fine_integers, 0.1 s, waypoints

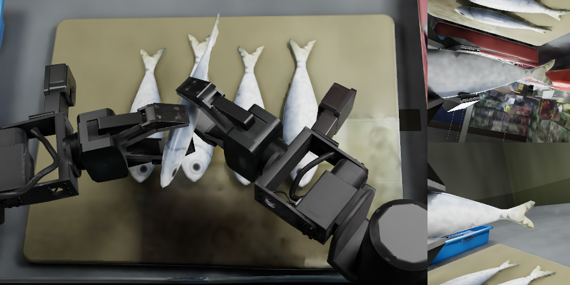R 410 101 970, 59 80 -12, -23 3 -97, 55. L 371 109 979, 23 -97 -8, 23 -3 97, 56. Camera 153 -2 1624, 30 11 -95, 3 -99 -10
41046,10058,97018,-15498,6935,-3275,5465,37105,10908,97912,16111,3657,128,5557

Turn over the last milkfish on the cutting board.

41062,10052,97011,-15509,6919,-3257,4907,37047,10852,97977,16257,3617,155,6872
